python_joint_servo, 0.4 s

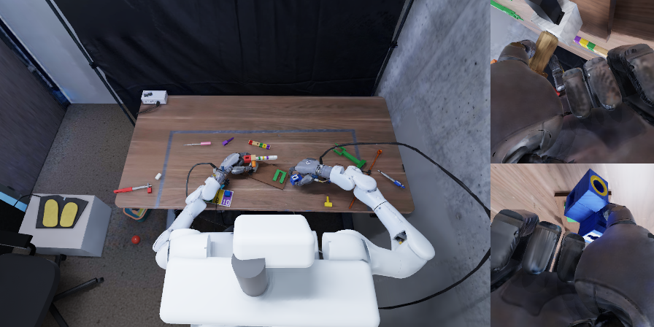R joints -68 -65 -7 -114 -24 22 25, 415 -170 98, -8 24 -97, -92 -39 -2, 25, tips -51 -148 238, -49 -183 239, -25 -147 137, -3 -149 133, 15 -155 126. L joints 51 31 31 -75 12 -29 5, 529 28 72, 8 -86 -50, 100 9 0, 19, tips -69 152 225, -70 181 226, -35 153 129, -16 156 127, 5 164 120. Camera -160 41 1321, 48 2 -88, -1 -100 -2
right.servo_j([-1.193, -1.141, -0.129, -1.989, -0.425, 0.383, 0.429])
right.gripper.move(0.025)
right.move_thumb(-0.051, -0.148, 0.238)
right.move_index(-0.049, -0.183, 0.239)
right.move_middle(-0.025, -0.147, 0.137)
right.move_ring(-0.003, -0.149, 0.133)
right.move_little(0.015, -0.155, 0.126)
left.servo_j([0.893, 0.537, 0.546, -1.313, 0.201, -0.502, 0.094])
left.gripper.move(0.019)
left.move_thumb(-0.069, 0.152, 0.225)
left.move_index(-0.070, 0.181, 0.226)
left.move_middle(-0.035, 0.153, 0.129)
left.move_ring(-0.016, 0.156, 0.127)
left.move_little(0.005, 0.164, 0.120)

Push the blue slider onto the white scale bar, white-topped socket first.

right.servo_j([-1.073, -1.019, -0.205, -2.082, -0.470, 0.081, 0.535])
right.gripper.move(0.000)
left.servo_j([0.891, 0.535, 0.549, -1.311, 0.201, -0.501, 0.090])
left.gripper.move(0.000)
